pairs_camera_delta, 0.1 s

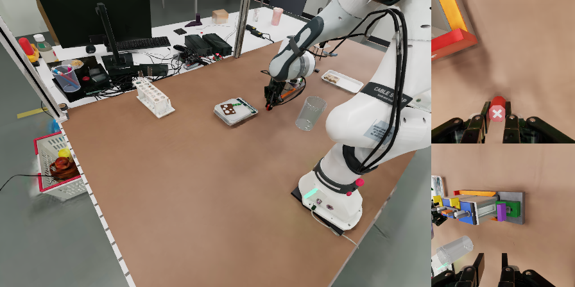R 616 -574 1163, -38 90 21, 56 5 83, 27. L 285 -198 1070, -8 65 75, 42 71 -57, 22. Camera 672, 8 -66 -75

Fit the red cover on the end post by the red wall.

R: position x=+0 y=+0 z=+0 grip=+1 | L: position x=+10 y=-32 z=-36 rotation rx=-0.3 ry=-1.0 rz=-1.1 grip=-22
